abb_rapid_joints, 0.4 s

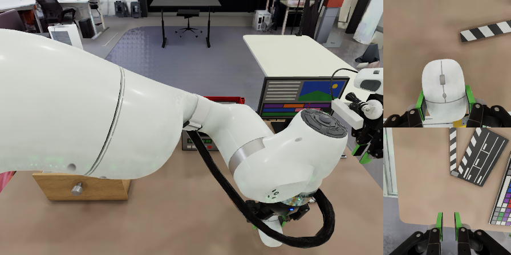R joints -100 73 127 -138 -50 81 -48, 373 -408 202, 0 1 -100, 99 13 0, 22. L joints -50 23 -17 -102 14 125 -75, 283 -181 54, 8 1 -100, 3 -100 -1, 60. Camera -9 15 598, 78 -1 -62, -1 -100 0
T_ROB_R: MoveAbsJ [-99.8,72.7,127.0,-137.9,-50.2,80.6,-48.2], vmax, fine, tool0;
T_ROB_R: g_MoveTo 22.0;
T_ROB_L: MoveAbsJ [-50.5,23.5,-16.9,-101.9,14.3,125.1,-75.3], vmax, fine, tool0;
T_ROB_L: g_MoveTo 60.2;

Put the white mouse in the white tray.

T_ROB_R: g_MoveTo 22.3;
T_ROB_L: MoveAbsJ [-42.2,8.1,-17.6,-116.0,7.9,125.9,-55.0], vmax, fine, tool0;
T_ROB_L: g_MoveTo 20.5;
